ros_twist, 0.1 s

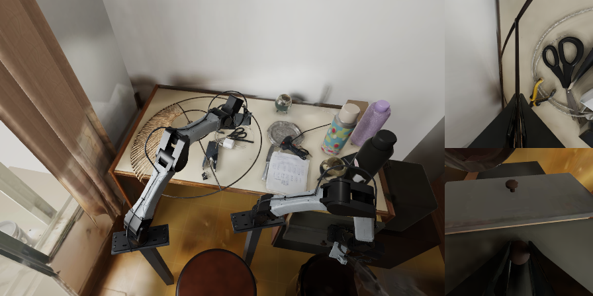R -64 -561 -112, 57 -12 -81, 35 93 10, 28. L 471 -205 119, 73 -23 -64, -63 13 -77, 6. Camera -388 -13 969, 62 -11 -78, -17 -98 0

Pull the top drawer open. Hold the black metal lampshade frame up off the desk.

right_twist: {linear: {x: -0.079, y: 0.030, z: 0.000}, angular: {x: 0.00, y: 0.00, z: 0.00}}
right_gripper: {position: 0.000}
left_twist: {linear: {x: 0.006, y: 0.045, z: 0.118}, angular: {x: -0.27, y: 0.02, z: 0.01}}
left_gripper: {position: 0.000}
